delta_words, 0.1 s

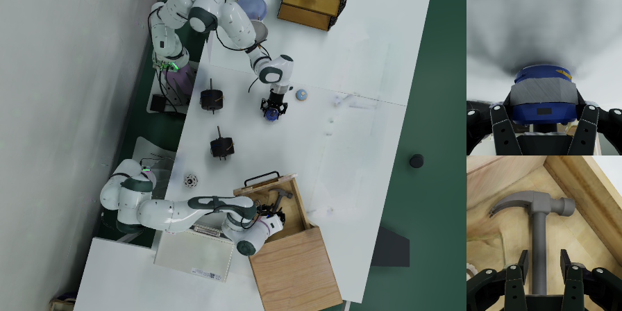R 201 1306 -178, 46 83 31, 86 -32 -39, 41. L 210 1531 296, -13 70 -70, 98 -1 -20, 72. Camera 1554, 0 100 5, 100 0 0

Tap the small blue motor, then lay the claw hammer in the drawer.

R left 1 down 9 near 1 tipleft 1 close 1 L left 3 down 1 away 2 tipleft 1 close 39
